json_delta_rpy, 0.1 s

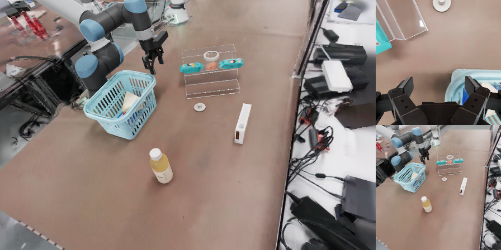R 355 95 210, 9 1 -100, 4 -100 0, 80. Camera 875 -595 759, -33 56 -76, 91 39 -11

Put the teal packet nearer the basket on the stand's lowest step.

{"arm": {"position": {"x": 7.1, "y": 31.7, "z": -8.9}, "rotation": {"roll": 0.1, "pitch": -0.4, "yaw": 5.0}}}
